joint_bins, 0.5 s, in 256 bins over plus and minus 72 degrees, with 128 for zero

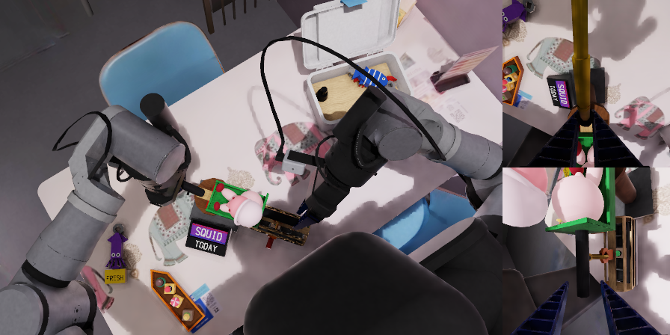R joints -9 -56 2 -135 -97 87 -74, 191 -121 217, -9 68 -73, 47 -61 -63, 45. L joints -85 37 -60 -85 83 95 -14, 390 45 214, 0 0 -100, 62 -79 0, 18. Camera 174 7 1014, 20 -13 -97, -55 -83 0

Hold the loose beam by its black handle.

127 130 132 128 131 127 128 14 128 128 128 128 128 128 128 13
